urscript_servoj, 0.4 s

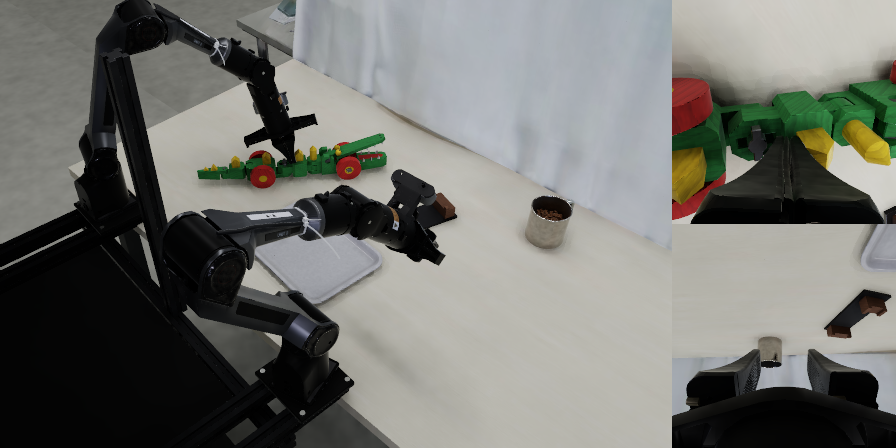R joints -18 52 -24 -1 22 2, 255 -313 179, 70 -4 -71, 6 100 0, 43. L joints -18 110 -65 -18 36 -57, 361 139 59, 17 -25 -95, 76 -58 28, 0. Camera -424 -796 967, 52 52 -68, 71 -70 0
servoj([-0.3190, 0.9008, -0.4247, -0.0242, 0.3871, 0.0389]) # right
rq_move(144) # right
servoj([-0.3215, 1.9260, -1.1299, -0.3173, 0.6364, -0.9883]) # left
rq_move(255) # left

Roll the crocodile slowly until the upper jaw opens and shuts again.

rq_move(142) # right
servoj([-0.3366, 1.9686, -1.2203, -0.2891, 0.6588, -1.0240]) # left
